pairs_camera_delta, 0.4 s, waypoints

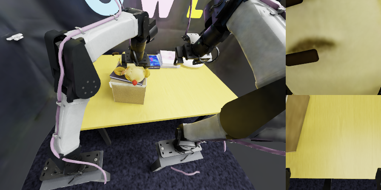R 193 -147 461, -15 22 96, 98 -9 17, 90. L -43 -145 543, -15 34 93, 99 -3 17, 83. Camera 549, 8 -66 -75

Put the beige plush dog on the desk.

L: position x=-3 y=-18 z=-19 rotation rx=+1.3 ry=+0.4 rz=+0.3 grip=-41
